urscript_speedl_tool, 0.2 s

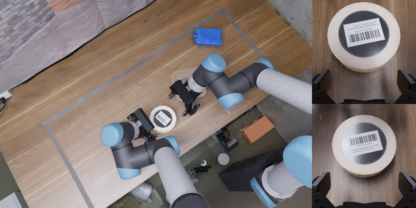R 88 1147 340, -40 87 -28, -57 0 82, 85. L -31 1177 256, 41 87 28, 57 -1 -82, 85. Camera 1252, 0 96 29, 100 0 0

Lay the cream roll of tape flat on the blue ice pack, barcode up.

speedl(in_tool([-0.023, 0.000, 0.048, 0.00, 0.00, 0.00]), a=5) # right
rq_move(0) # right
speedl(in_tool([-0.005, 0.002, 0.017, 0.00, 0.00, 0.00]), a=5) # left
rq_move(0) # left
